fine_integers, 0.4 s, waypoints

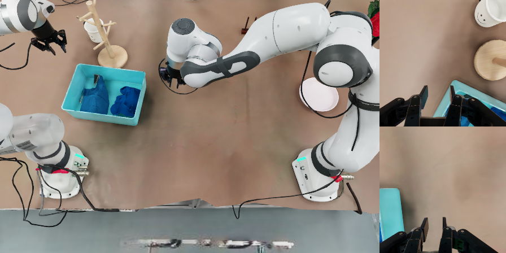R 310 73 143, 3 12 -99, -18 -98 -13, 27. L 452 579 173, 0 -5 -100, 33 -94 4, 42. Camera -282 10 1094, 39 0 -92, 1 -100 1
31005,7347,14272,-30036,2692,-282,2730,45245,57949,17271,30533,5163,-116,4223

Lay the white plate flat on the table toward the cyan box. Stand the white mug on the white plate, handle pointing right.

32991,-11057,13478,-29309,3004,-443,2694,57935,61430,15259,29245,12383,-1137,4242
